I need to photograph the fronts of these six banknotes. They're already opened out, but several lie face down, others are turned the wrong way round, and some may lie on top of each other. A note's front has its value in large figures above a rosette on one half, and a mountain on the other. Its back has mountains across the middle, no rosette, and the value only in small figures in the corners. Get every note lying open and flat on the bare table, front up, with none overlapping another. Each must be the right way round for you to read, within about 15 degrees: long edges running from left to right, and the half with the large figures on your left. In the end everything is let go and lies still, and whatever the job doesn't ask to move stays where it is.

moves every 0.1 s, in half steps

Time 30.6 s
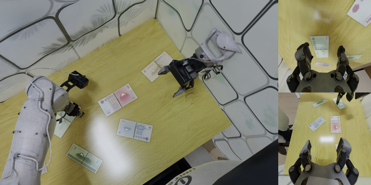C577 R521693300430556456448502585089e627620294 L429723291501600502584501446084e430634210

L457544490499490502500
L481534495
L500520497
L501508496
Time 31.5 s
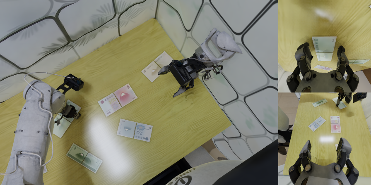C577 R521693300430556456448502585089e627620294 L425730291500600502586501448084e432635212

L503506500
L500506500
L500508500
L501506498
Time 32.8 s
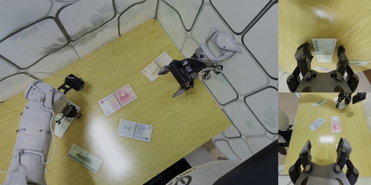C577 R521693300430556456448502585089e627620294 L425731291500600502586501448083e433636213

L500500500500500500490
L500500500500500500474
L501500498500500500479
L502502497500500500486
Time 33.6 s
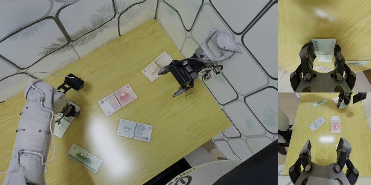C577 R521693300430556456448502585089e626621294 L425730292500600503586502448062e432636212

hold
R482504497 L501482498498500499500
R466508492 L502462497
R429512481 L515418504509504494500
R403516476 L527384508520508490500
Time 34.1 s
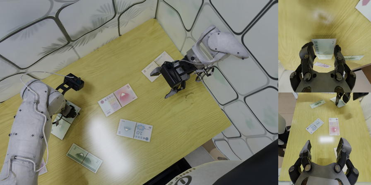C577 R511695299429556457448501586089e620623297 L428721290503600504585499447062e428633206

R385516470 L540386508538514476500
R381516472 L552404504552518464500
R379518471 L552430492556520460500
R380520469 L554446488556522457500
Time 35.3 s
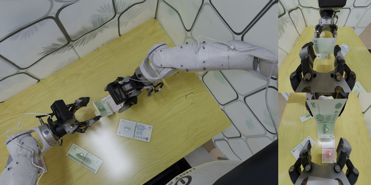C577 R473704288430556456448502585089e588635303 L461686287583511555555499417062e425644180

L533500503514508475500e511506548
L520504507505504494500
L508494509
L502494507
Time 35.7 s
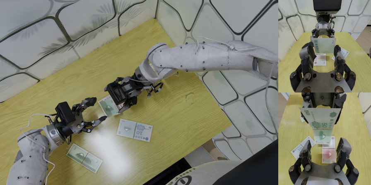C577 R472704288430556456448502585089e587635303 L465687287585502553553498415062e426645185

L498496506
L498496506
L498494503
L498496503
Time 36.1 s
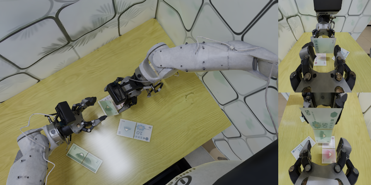C577 R472704288430556456448502585089e587635303 L464687287585502553553498415062e426645185

L499498502
hold
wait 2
R490514490499500502494
R477530480498500503494
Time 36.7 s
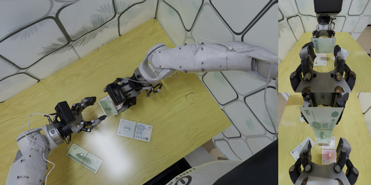C577 R471705287429555455448501585086e586636302 L464687287585502553553499415062e426645185

R474534478498500503495
R479528481
R489516492500500500477
R495506496500500500477
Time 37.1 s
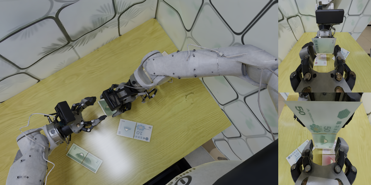C577 R467709284429553455447502585071e582639301 L464687287585502553553499415062e426645185

R500502503500500500485
R500502503500500500494
R500502503500500500494
R500502503500502500494
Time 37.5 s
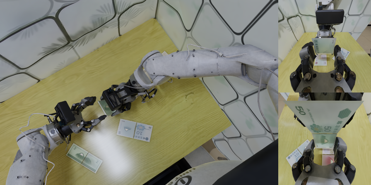C577 R467710284429553454447502585066e582639301 L464687287585502553553499415061e426645185

R500502503501502498504
L500498500501500498521
L497498500501500498521
R519492512 L485500493502500501515
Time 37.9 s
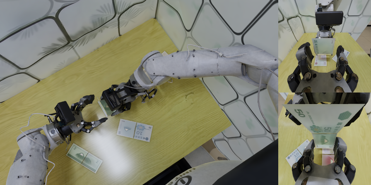C577 R468710284429554455448502585066e583638301 L464686287585501553553499415080e426644185

R535486520 L471500485e484478501
R576488533508500486500 L446504472491498516500e465456480
R605492540517498475500 L430508459483500529500
R617498541526498459500 L440500467476500542500
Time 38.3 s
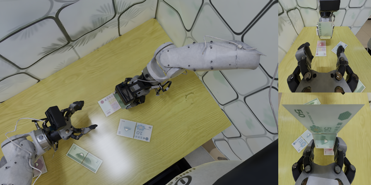C577 R484709292437567460448502585066e593632303 L455689281583518552553499415081e420637181

R614504539530500450500 L460502480471500548500
R607508531533498447500 L477494485477502543500
R606516533535498444500 L479494489481502538500e475440486
R604522529535498444500 L483496489487500523500e480450497
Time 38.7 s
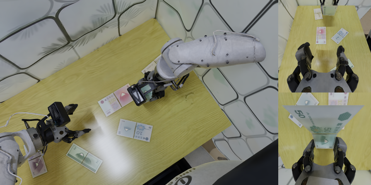C577 R507713300470593480449502586066e599623306 L451690279574549546553499415081e415627175

R604526529534498446500 L482496491496500512500
R597536524528498453500e492502501 L486502492
R593544520525498461500e497512498 L491500498
R573552513511498479500 Le496482509
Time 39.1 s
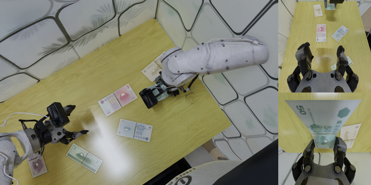C577 R526720305499600499449500586066e598622306 L449690278572552545553500415081e414623175

R554554506503498492500 Le494478511
R535542507 L496500499
R518530499 L497498500
R504514498 L498500499
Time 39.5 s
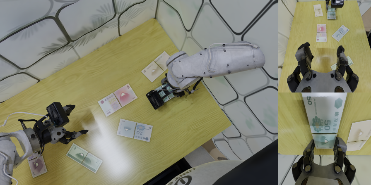C577 R532727307502600501449500586066e599624305 L449690278572553545553500415081e413621175

R501506498
R498500496
R498500496
R498500496
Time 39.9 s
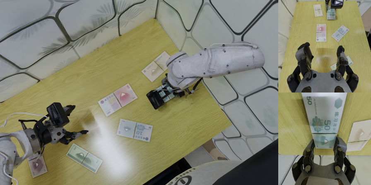C577 R532728307502600501449500586066e599624305 L449690278572553545553500415081e413621176

R498500496
hold
hold
hold
hold
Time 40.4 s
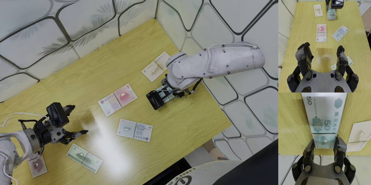C577 R532728306502600500449500586066e599625305 L449690278572553546553500415081e413621176

R500500500498500499514
R500498500498500499513
R498482503500500500509
R494464508
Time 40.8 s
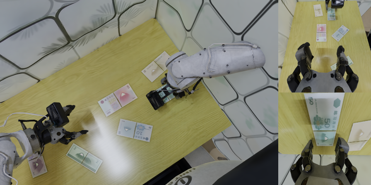C577 R532726306502600500449501586077e598624305 L449690278572553546553500415081e413621176

R468444536500492500500
R444434560500486500500
R419458586503480502500
R412492592502478501500
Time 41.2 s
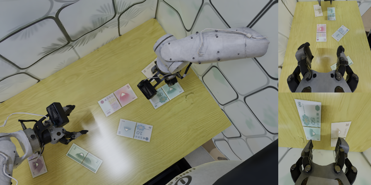C577 R520717318502600500438501579077e591621307 L449690278572553546553500415081e413621176

R431530573500484500500
R452552554502492501500
R482552524
R495536506
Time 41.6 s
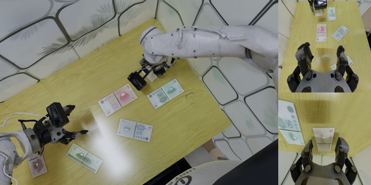C577 R512725327502600501434500575077e579625306 L449690278572553546553500415081e413621176

R500518500
R501508498e490496500
Re493492502
hold
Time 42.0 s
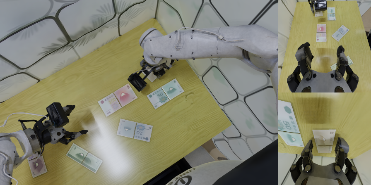C577 R512727327502600501434501575077e577625306 L449690278572553546553500415081e413621176

hold
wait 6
R498504499
R496508495
R498510496
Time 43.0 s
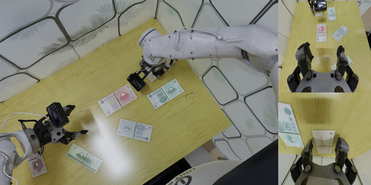C577 R511727327502600501434501575077e577625306 L449690278572553546553500415081e413621176

R500510497
R502508501
R503506500e489488502
R503506500e489486502
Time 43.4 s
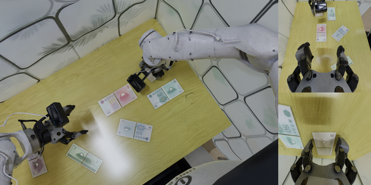C577 R511729326502600500434501575077e575625305 L449690278572553546553500415081e413621176

R502504504
R499504502
R500506500
R500500500
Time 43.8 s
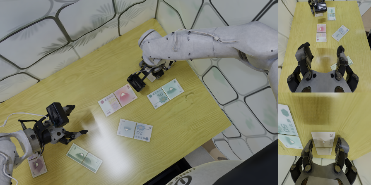C577 R511729327502600501434501575078e575624306 L449690278572553546553500415081e413621176

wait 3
R500500500500500500491
R500500500500500500491
R500500500500500500480
R500502500500500500484
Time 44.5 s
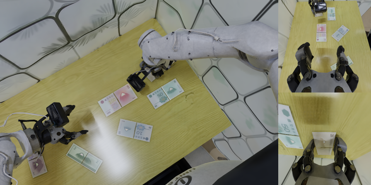C577 R511729326502600500434501575063e574624306 L449690278572553546553500415081e413621176

R502502501500500500489
R502500501500502500495e494494501
R502500501500500500495e494492501
R502500501500500500495
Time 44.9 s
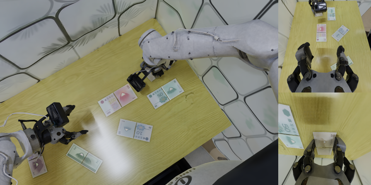C577 R511729327502600500434501575061e574623306 L449690278572553546553500415081e413621176

R500500500500500500505
hold
hold
R500480500 L519504512
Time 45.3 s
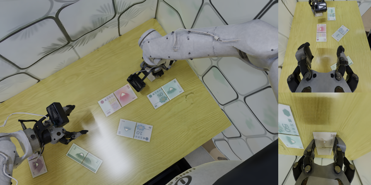C577 R511728326502600500434501575061e575622306 L449690278571553546554500416081e413621176

R500462500 L537508524
R494422495495502506500 L584514544
R489394484489502514500 L615520563
R481394478475504533500 L638522570
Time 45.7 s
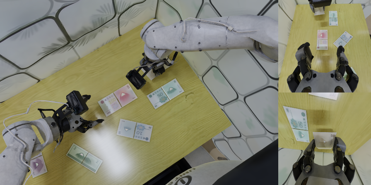C577 R509713323494600493435501576061e582616308 L464693289571553547555501416081e415625185

R479408471462506546500 L639524571
R485432471457510553500 L619528561
R480444470458510556500e578512489 L598532550
R485462466455510556500e564524486 L561530532
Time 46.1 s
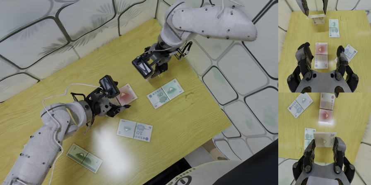C577 R504699316456583465438500579061e598616307 L486698301572552546554501416081e422632198

R487468467455510556500 L542522517
R489478469455510556500 L515514507
R487482467456510557500 L507508500
R487488467459510554500 L501506498
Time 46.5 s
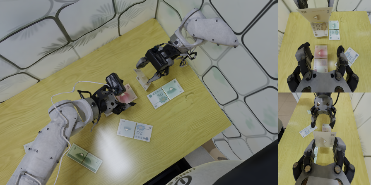C577 R500692309426543448443500582061e604625303 L488700303572552546554500416081e424634201

R487494467460510552500 L504504498
R483498469469508544500e472546491 L505504496
R483504469476506535500e465536493 L505502496
R487504477485502519500 L504502498
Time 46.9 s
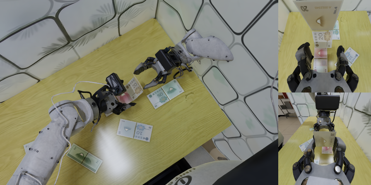C577 R497691304415508447447501585060e600634301 L489700303572553546554500416081e424634201

R488506483492500507500
R493502492
R497500498
hold
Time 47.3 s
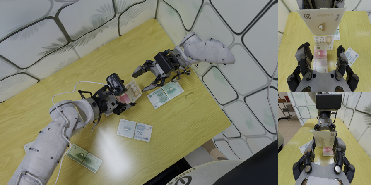C577 R496691302415506447447501585060e599636301 L489701303572553546554500416081e424634201

hold
hold
hold
hold
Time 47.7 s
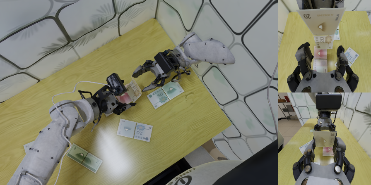C577 R495691302415506447447501585060e599636301 L489701303572553546554500416081e425634201

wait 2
L512512507501500496500
L526522515504500491500
L528526516504500491500
L522524514502500494500
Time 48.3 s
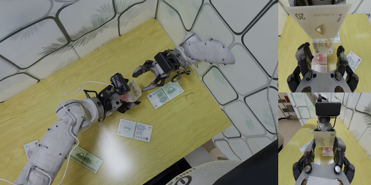C577 R495691302415506447447501585060e599636301 L494704305575548546553500415081e428638204

L511512508502500497477
L505504504501500498477
L497502500500498500484
hold
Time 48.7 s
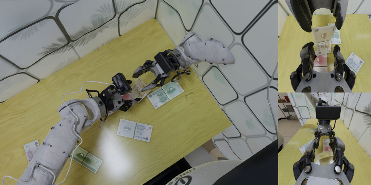C577 R495691302415506447447501585056e599636301 L495705306575547547553500415059e429639205

hold
hold
hold
hold
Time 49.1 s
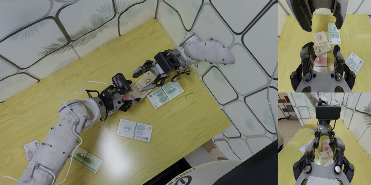C577 R495691302415506447447501585056e599636301 L495705306575547547553500415059e429639205

hold
hold
hold
hold
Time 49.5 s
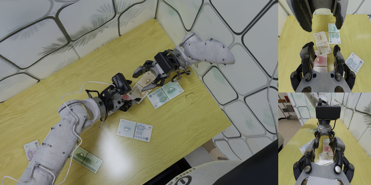C577 R495691302415506447447501585056e599636301 L494705306575547547553500415059e429639204

hold
hold
R507514508504498495514 L488500493498500503500
R513530515507498490500 L474500488
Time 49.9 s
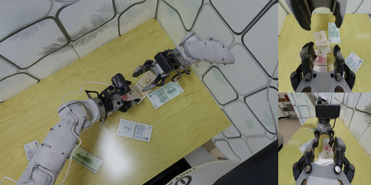C577 R496693303416508447447501585064e599635301 L493705305574548547554499416059e428638203

R521546526521492469500 L451500475489500517500
R527554531533488450493 L435502463481500531500
R528540536542486444500 L438492465484502531500
R527536531544486443500e491424526 L447492470488502526500
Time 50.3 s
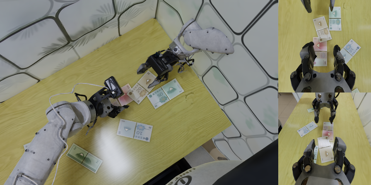C577 R501704309430549448441502581062e598628304 L482707298564566540554499416059e423632200

R522530527547484442509e476422525 L464494478492502514500
R522532527549482442510 L475496486498502506500
R519528522548482444510 L488498493
R520532520550482445505 L494500498
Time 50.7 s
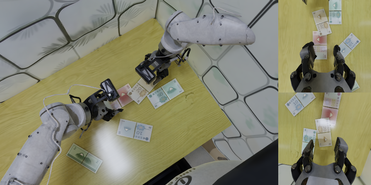C577 R506712315464587466433501574073e590615308 L478707296561569538554500416059e421629198

R519536522553482447500
R521540521553482447500e407462500
R518550516542486459500e412484493
R518556516533488470500
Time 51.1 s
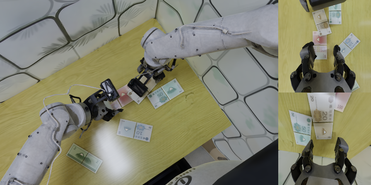C577 R509720319497600496426500568074e575611308 L478707296561569538553500415059e421629198

R516550512518494483500
R509538502505498494500
R505518504
R503508502
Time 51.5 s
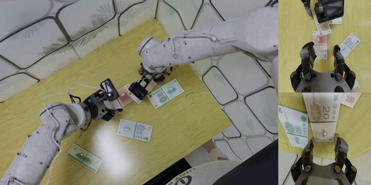C577 R511726320501600501426501567074e570614307 L478707296561569538553500415059e421629198

hold
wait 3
R500502497
R498502493
R494504491
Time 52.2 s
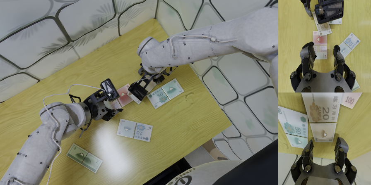C577 R510727319502600501425500567074e570614307 L478707296561569538553500415059e421629198

R494504488
R496504492
R498504496
R498504499
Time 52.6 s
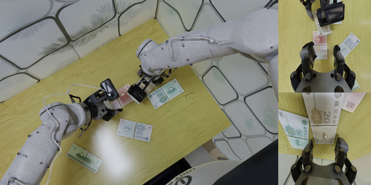C577 R510728318502600501425501567074e569614306 L478707296561569538553500415059e421629198

R500504500
R499504502
R499506502e490496497
R500506500e488496499
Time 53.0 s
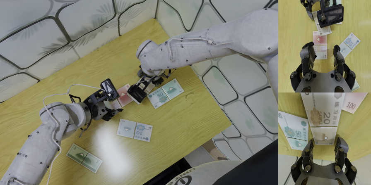C577 R509729318502600501425501567074e568615306 L478707296561569538553500415059e421629198

hold
R500504503
R500500500
hold
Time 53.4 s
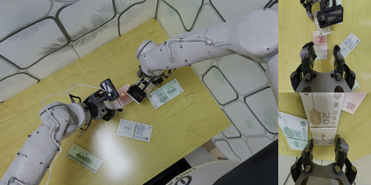C577 R509729318501600501425500566075e568614306 L478707296561569538553500415059e421629198

hold
hold
R500500500500500500494
R500500500500500500494
R502500501500500500481
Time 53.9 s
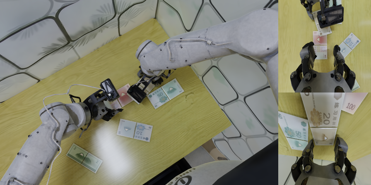C577 R509729318502600501425501566069e568614306 L478707296561569538553500415059e421629198

R502500501500500500484
R500502503500500500489
R500498503500500500494
R500496500500500500494
